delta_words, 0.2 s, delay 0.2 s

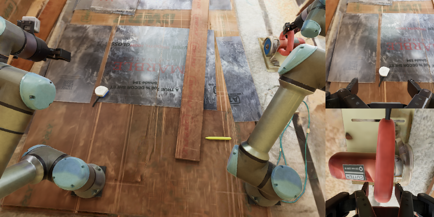R 731 837 939, 4 93 38, -100 4 0, 51. L -399 568 511, 3 88 48, 100 1 -7, 88. Camera 992, -1 88 47, 100 1 0

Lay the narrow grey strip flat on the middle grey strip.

R left 1 up 17 near 8 open 37 L right 0 tipaway 0 close 1
